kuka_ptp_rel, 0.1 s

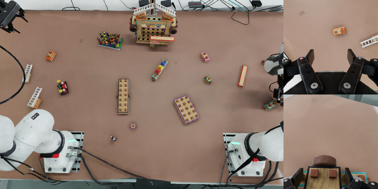R joints 16 24 -40 -137 -22 124 144, 265 -789 59, -65 -30 -70, -45 89 4, 83. L joints 57 7 -37 -110 -4 122 142, 582 707 308, 14 -8 -99, -85 50 -16, 70. Camera -49 58 1044, 33 1 -95, 1 -100 -1

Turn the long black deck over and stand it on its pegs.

R: PTP_REL {A1 0.54, A2 -0.91, A3 0.01, A4 0.73, A5 0.09, A6 -1.69, A7 -0.01}
R: GRIP(82.6)
L: PTP_REL {A1 -0.47, A2 -0.92, A3 -0.22, A4 -0.94, A5 -0.10, A6 -0.21, A7 -2.16}
L: GRIP(87.8)
